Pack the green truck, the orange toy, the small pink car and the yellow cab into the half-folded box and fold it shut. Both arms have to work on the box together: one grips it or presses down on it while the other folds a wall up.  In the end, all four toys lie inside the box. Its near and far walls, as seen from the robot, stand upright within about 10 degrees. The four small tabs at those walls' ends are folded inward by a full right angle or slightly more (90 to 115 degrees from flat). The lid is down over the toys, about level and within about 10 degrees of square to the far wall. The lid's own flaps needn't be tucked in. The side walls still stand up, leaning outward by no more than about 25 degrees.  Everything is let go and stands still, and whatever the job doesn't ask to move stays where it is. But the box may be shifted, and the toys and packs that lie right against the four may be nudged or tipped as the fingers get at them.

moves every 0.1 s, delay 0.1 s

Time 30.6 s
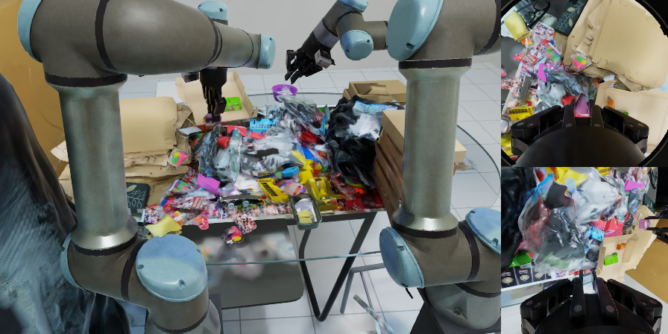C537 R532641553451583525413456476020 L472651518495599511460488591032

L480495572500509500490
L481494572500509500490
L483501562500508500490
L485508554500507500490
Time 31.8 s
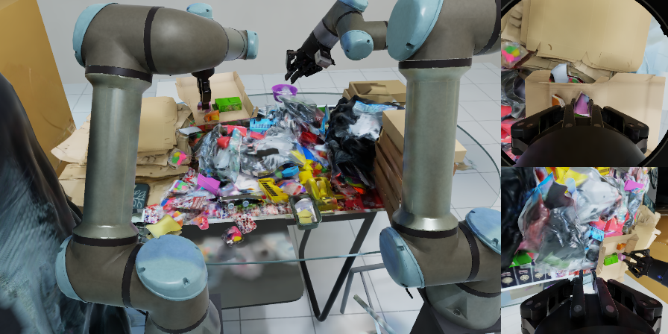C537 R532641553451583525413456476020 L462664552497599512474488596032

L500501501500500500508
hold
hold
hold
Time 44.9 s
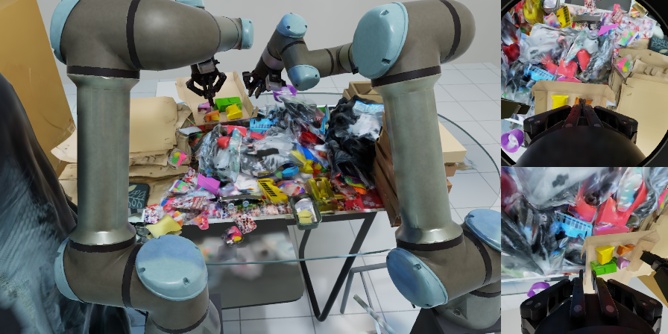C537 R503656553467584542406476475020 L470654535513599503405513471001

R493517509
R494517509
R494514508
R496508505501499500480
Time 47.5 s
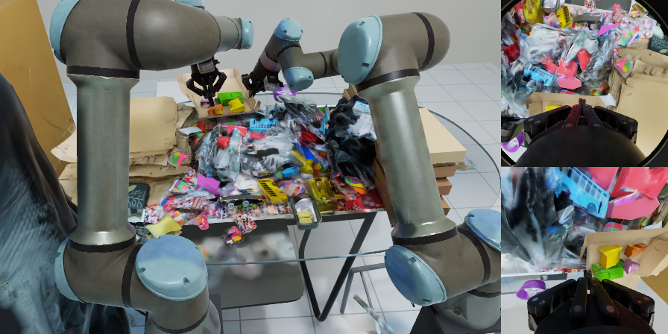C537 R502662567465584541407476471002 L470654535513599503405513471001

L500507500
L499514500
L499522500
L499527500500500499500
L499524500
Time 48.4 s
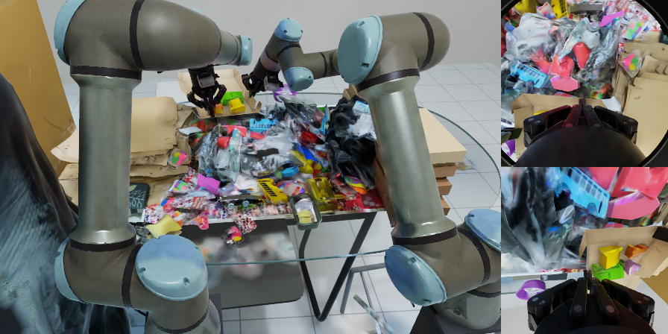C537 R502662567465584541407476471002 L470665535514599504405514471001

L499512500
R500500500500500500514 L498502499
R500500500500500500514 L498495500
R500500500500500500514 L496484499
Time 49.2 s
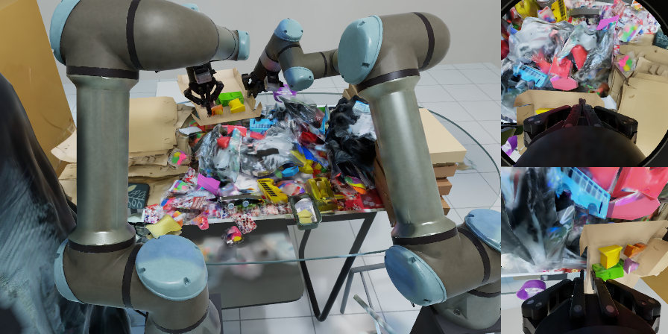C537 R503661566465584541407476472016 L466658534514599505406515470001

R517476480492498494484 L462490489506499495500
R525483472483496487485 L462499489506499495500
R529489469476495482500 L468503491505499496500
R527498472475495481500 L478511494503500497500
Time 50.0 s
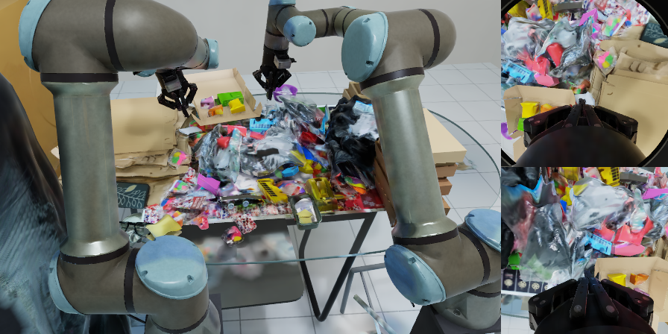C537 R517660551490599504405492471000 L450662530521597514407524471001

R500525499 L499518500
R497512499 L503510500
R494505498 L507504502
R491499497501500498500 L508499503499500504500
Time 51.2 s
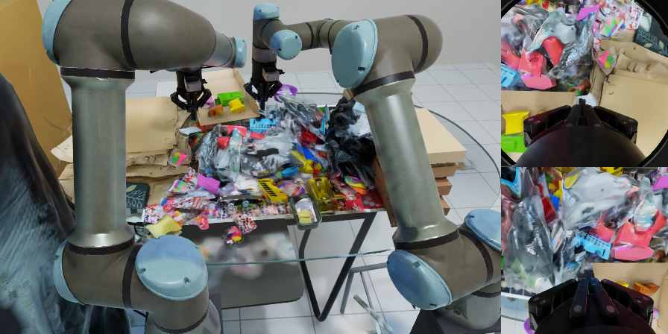C537 R511665549498600507404500471000 L455664531498600507404500471001

R495500498 L508501502
R497500499 L504502501
R498500499 L502502501
R504499504 L492501501
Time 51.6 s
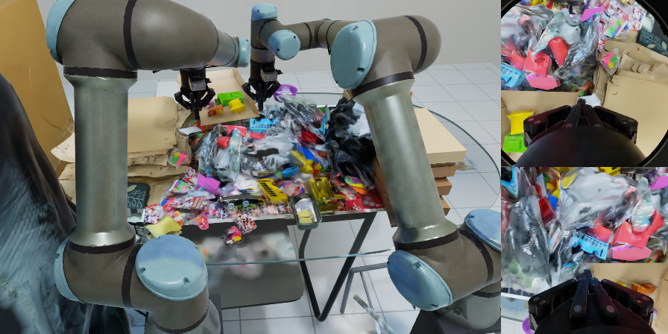C537 R510665548498600507404500471000 L458664532498600507405500470001

R510498508 L485500501
R509497520503500501500 L478499511502500500500
R504498529506500502500 L478500521504500499500
R493499545511500503500 L478501540507500497500
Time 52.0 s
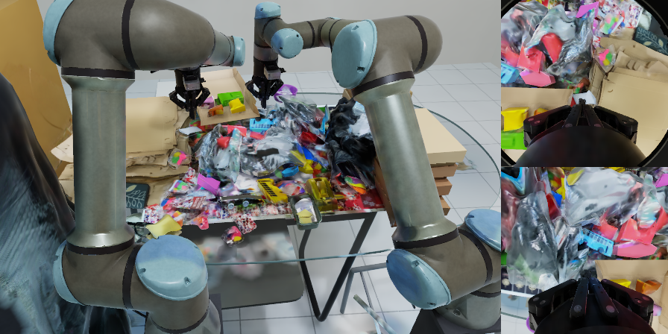C537 R512664553497600509404500471000 L453664534498600508405501470001

R488500555514500504500 L478502551508500495500
R483500561516500505500 L477503558509499494500
R483501559516500505500 L476504557509499495500
R484502550512500504500 L481505549507499496500
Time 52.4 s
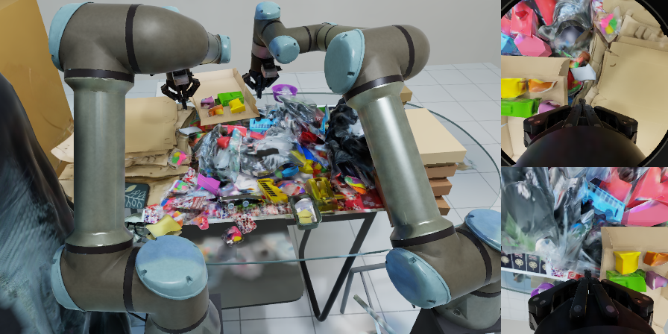C537 R508664572492596526404500471000 L445664552504598518405509470001

R486504541508500502500 L486506542505500498500
R489503528503500501500 L493505529
R491504521 L495505523
R492502509 L502503512
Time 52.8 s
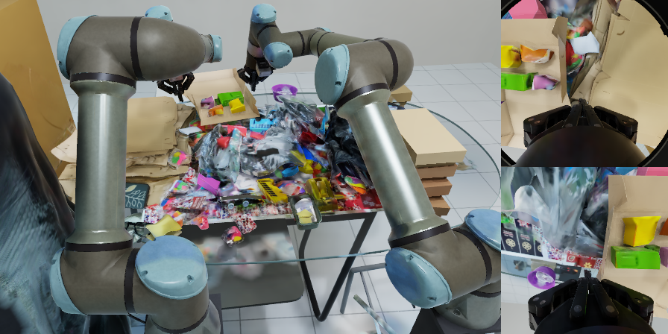C537 R503665586489593534404500471000 L440665566506597524405514471001

R491501502 L506502507
R491499497 L508499502498500503500
R491499497 L506498502497500507500
R492499497 L505499502497500510500
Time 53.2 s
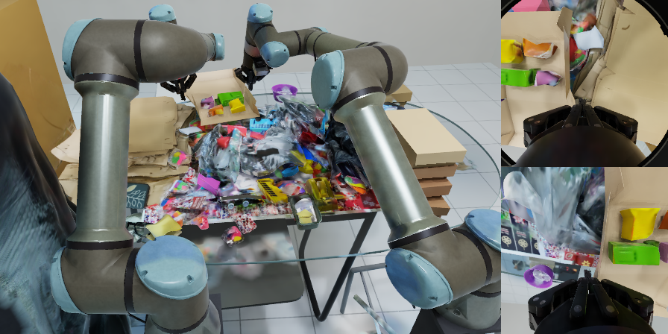C537 R500666588489593534404500471000 L442665569503597523405510471001

R491499497 L506500502497500511500
R492500497 L508500502498500507500
R493500498 L509500503498500503500
R495501498 L508501502
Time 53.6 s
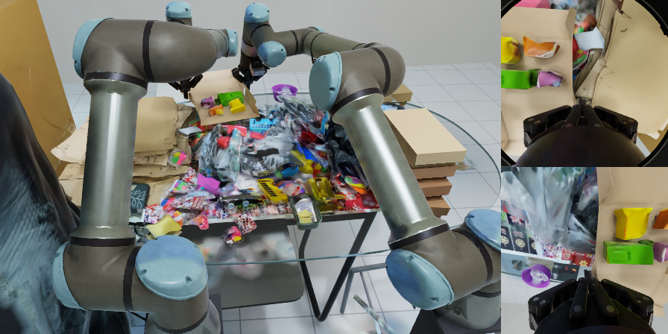C537 R498665587489593534404500471000 L444665570494598520404500471001

R495500498 L507502502
R497500499 L504502501
R498500499 L502502501
hold
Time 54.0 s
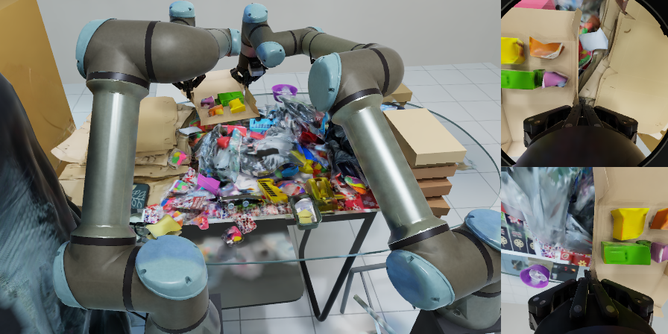C537 R497666586489593534404500471000 L446665570494598520404500471001

hold
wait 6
R506495501499500504500 L495497496502500498500
R512490501498499508500 L490493492504499496500
R518483494499499512520 L485489484506499494500
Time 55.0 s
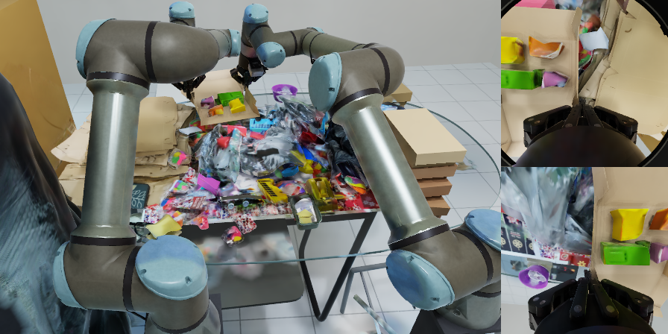C537 R498665586485593533405495470000 L445665569496598521405503470001

R520479485501500513520 L484485481507499493500
R516475465505501512518 L494488469507500497500
R513473451507502509505 L504489460508500501500
R506482448508502507500 L514491446509499505500
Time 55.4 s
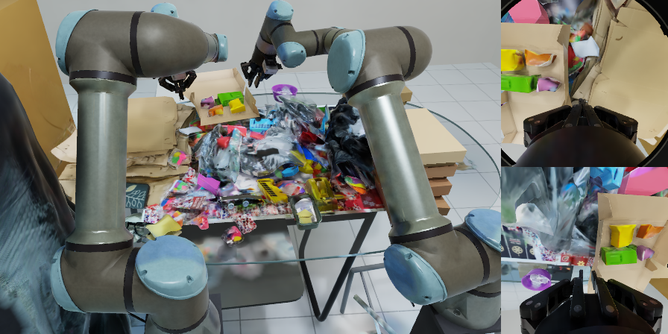C537 R504657576472589537406483470020 L442661559500596529405509470001

R501491455506501506500 L517490440511499505500
R494508477504500503500 L519491434511499505500
R490518494 L520490433512499506500
R490522508 L529496441512499507500
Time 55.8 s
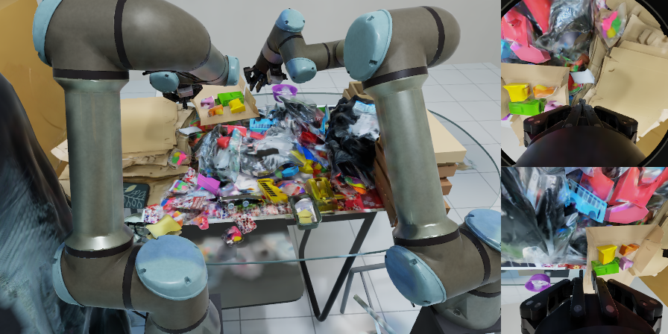C537 R504656565468585542407480470020 L448659539494591540405507470001

R493520509 L539502449512499508500
R496511506500500500480 L545511473508500507500
R498505503500500500480 L544515490506500506500
R500501501500500500481 L532521505503500504500
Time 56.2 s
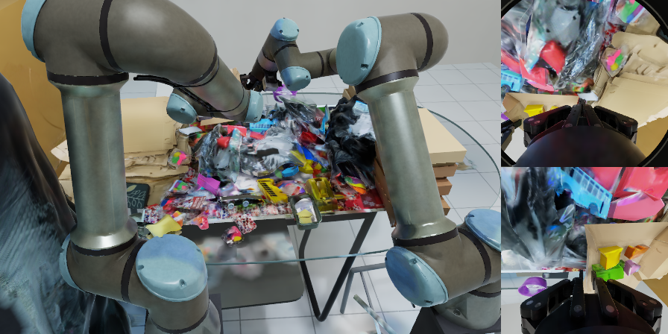C537 R501662567468585543407480470003 L464661524485584552405501470001

L520526505502500502500
L507525507
L503522508
L498513509
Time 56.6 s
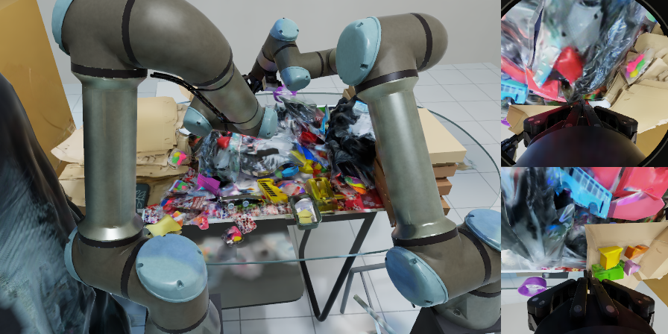C537 R501662567468585543407480470003 L469669526483583553405500470001

L497505511
L497493510
L497486509
L496481510
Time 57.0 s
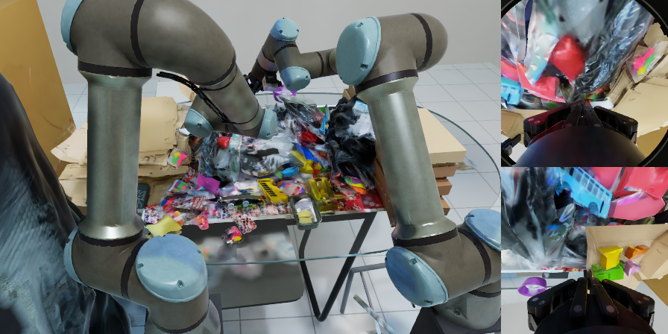C537 R501662567468585543407480470003 L468670530483583553405500470001

L495479514
L494483517
L494487517
L495493514
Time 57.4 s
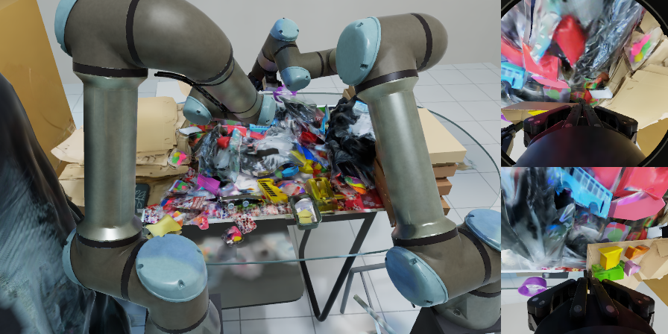C537 R501662567468585543407480470003 L467664535483583553405500470001

L496497512
L497499507
L498500503
hold
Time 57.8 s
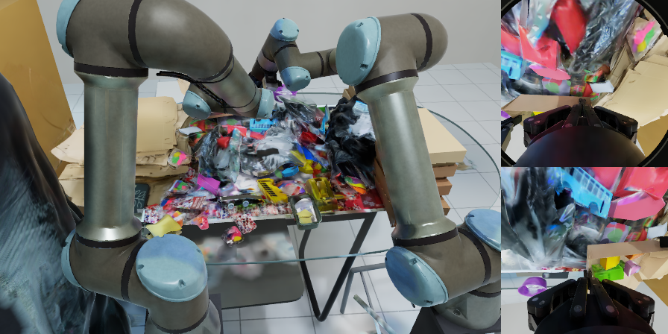C537 R501662567468585543407480470003 L465663539483583553405500470001

hold
L501494495
L503488491
L499476494498500497500
L493469501496501494500
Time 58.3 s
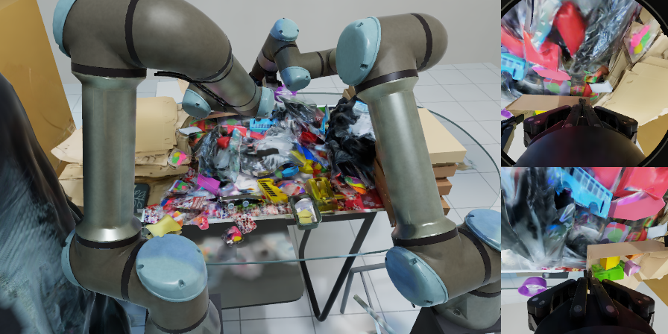C537 R501662567468585543407480470003 L466660537484583553405500470001

L481465521493503488530
L472466535491504485530
L463479551490504484529
L461491554490504485517
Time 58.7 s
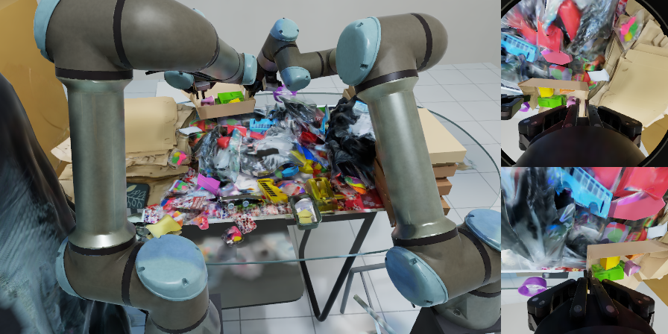C537 R501662567468585543407480470003 L457648547500590544405514473026

L459502558491504486500
L459503558491503486500
L460505557491503486500
L461505556491503486500
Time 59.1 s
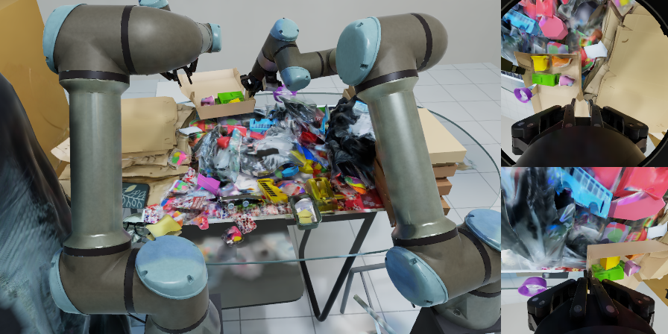C537 R501662567468585543407480470003 L444649566516593534407526475030

L472511547492503488500
L481518538493503489500
L496521520495502492500
L501519511497502494500
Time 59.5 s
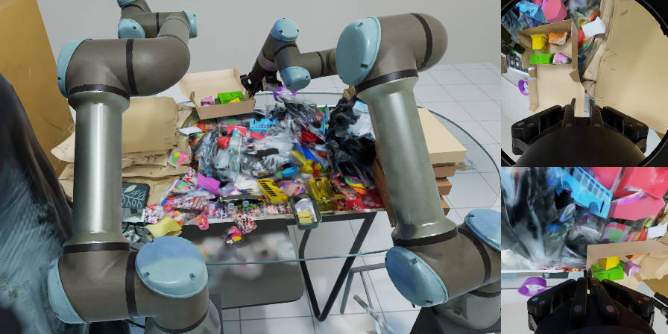C537 R501662567468585543407480470003 L434654583533592523411538475030

L505511502498501498500
L502504501
hold
hold
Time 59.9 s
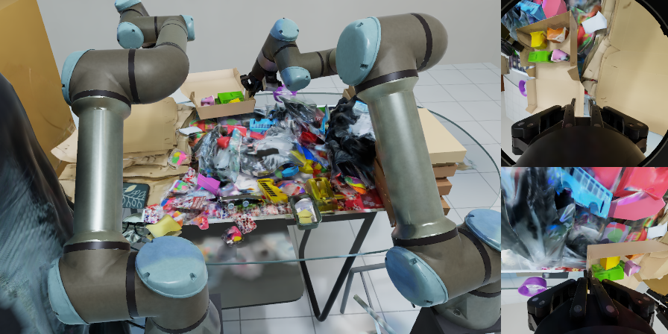C537 R501662567468585543407480470003 L436657584535591521412539475030

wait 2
L503506501
L505512503
L509520505
L510525505
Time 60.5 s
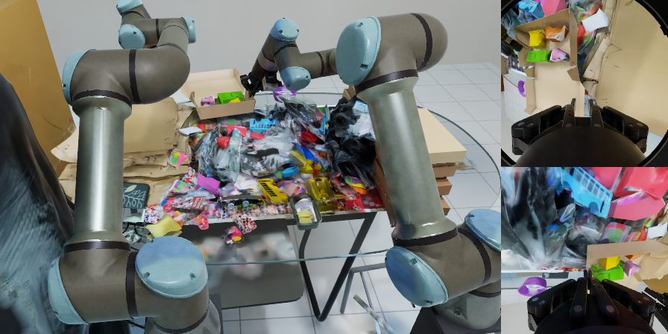C537 R501662567468585543407480470003 L437659584535591522412539475030

L510523504
L507519504
L505510503499499499470
L504505502499499499470
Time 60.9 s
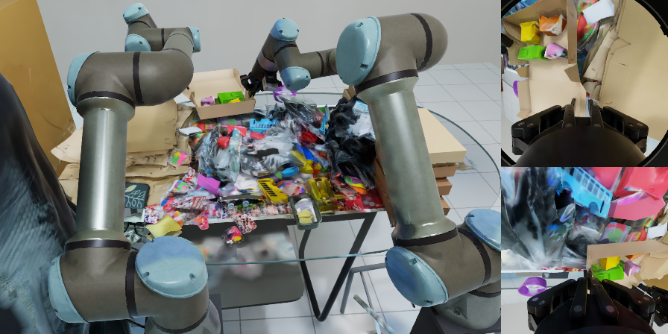C537 R501662567468585543407480470003 L440666586535591521412539475030

L504499501500500499471
L504499501500500500486
L503499500
L502499500
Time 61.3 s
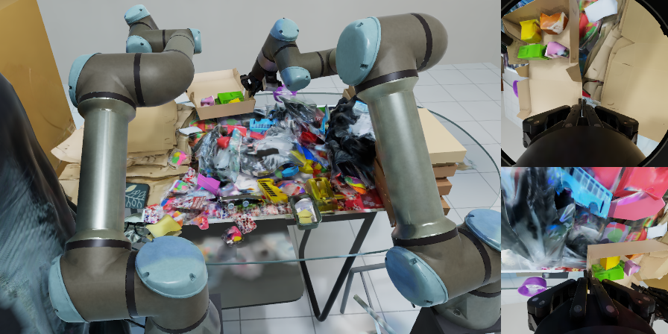C537 R501662567468585543407480470003 L441667586535591521412540474003

L502498499503501501500
L503496499506501502498
L503494498512501504498
L503492497516500505498
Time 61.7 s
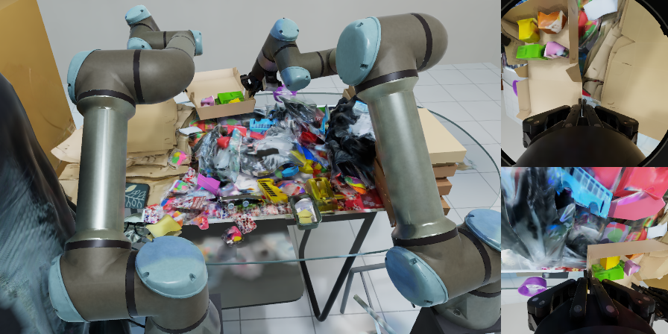C537 R501662567468585543407480470003 L441666586533591527411539477003

L503491496519500505498
L503491495520500506498
L503491495520501506498
L504491494520501506498
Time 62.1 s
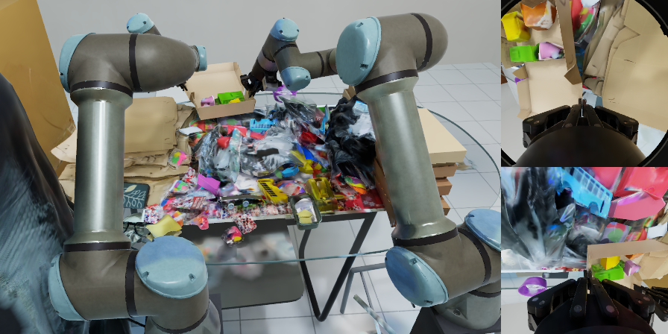C537 R501662567468585543407480470003 L441664585527584546408537485003

L503493494519501506498
L503493494518500506498
L503495495514500504498
L503496496510500503498
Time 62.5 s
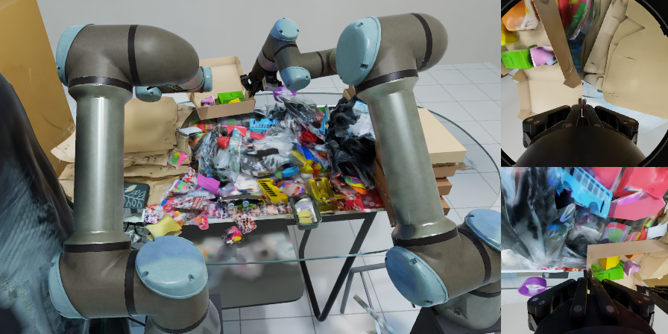C537 R501662567468585543407480470003 L442661583521573565406532494003

L502497498505500501514
L502498499502500501514
L501499500500501500514
hold
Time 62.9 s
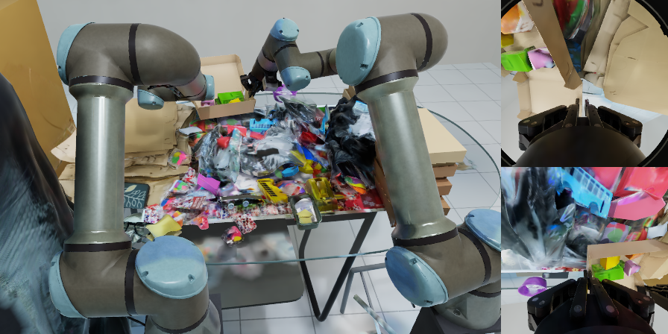C537 R501662567468585543407480470003 L443661582520569570405531496017

hold
hold
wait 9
L499494495
L497489490
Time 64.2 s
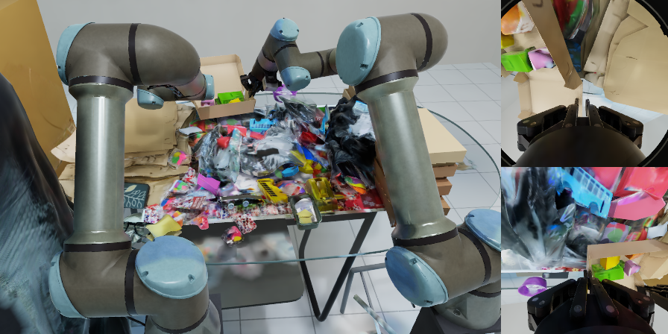C537 R501662567468585543407480470003 L443660582520569570405531497017

L495482485500502501500
L495479484500504503500
L497476490501512509500
L500476496502518514500
